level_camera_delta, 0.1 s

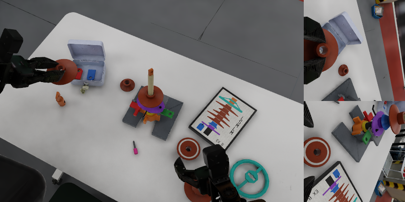R 128 883 276, -22 64 74, 96 0 29, 92. L -293 778 513, 57 66 49, 65 0 -76, 30. Camera 954, 0 89 46, 100 0 0

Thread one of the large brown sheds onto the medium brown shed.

R504510492499503500503 L547456485502523498487
